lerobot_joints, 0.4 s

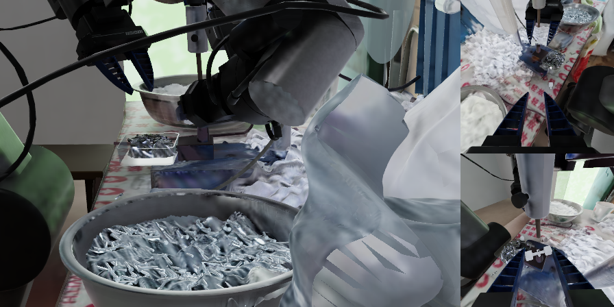R joints -54 -23 91 -22 14 -81 -50, 275 -21 93, -35 86 -37, 93 37 0, 53. L joints 19 66 -42 -122 -138 -6 -66, 180 141 102, 42 -64 -64, -83 -55 0, 31. Camera 248 -945 324, 6 95 -29, 100 -7 -2
{"right_j1.pos": -54.5, "right_j2.pos": -23.0, "right_j3.pos": 91.5, "right_j4.pos": -21.5, "right_j5.pos": 14.1, "right_j6.pos": -80.8, "right_j7.pos": -50.3, "right_grip.pos": 52, "left_j1.pos": 19.4, "left_j2.pos": 66.0, "left_j3.pos": -42.3, "left_j4.pos": -121.6, "left_j5.pos": -137.8, "left_j6.pos": -6.2, "left_j7.pos": -65.9, "left_grip.pos": 31}

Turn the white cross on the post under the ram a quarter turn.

{"right_j1.pos": -54.8, "right_j2.pos": -21.1, "right_j3.pos": 91.6, "right_j4.pos": -18.0, "right_j5.pos": 14.3, "right_j6.pos": -82.2, "right_j7.pos": -50.7, "right_grip.pos": 18, "left_j1.pos": 19.4, "left_j2.pos": 66.0, "left_j3.pos": -42.3, "left_j4.pos": -121.6, "left_j5.pos": -137.8, "left_j6.pos": -6.2, "left_j7.pos": -65.9, "left_grip.pos": 31}
